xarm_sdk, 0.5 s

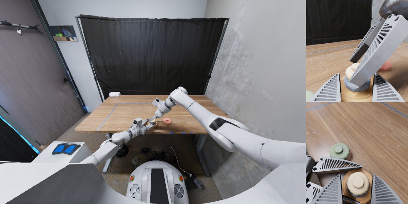R 380 39 64, 32 48 -82, 82 -57 -1, 70. L 377 43 32, 75 -63 -21, -64 -77 0, 74. Base. Camera -235 26 588, 87 1 -49, 0 -100 -1
right.set_servo_cartesian([380.5, 39.4, 64.3, -179.6, -35.2, 55.1])
right.set_gripper_position(493)
left.set_servo_cartesian([377.4, 42.6, 32.2, 179.1, -77.6, -39.2])
left.set_gripper_position(523)
base.move(0.0, 0.0, 0.0)

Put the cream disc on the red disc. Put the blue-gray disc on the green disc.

right.set_servo_cartesian([381.4, 42.0, 58.0, -179.6, -35.2, 55.1])
right.set_gripper_position(494)
left.set_servo_cartesian([382.3, 38.9, 31.4, 179.2, -77.6, -39.4])
left.set_gripper_position(534)
base.move(-0.1, 0.0, 0.0)
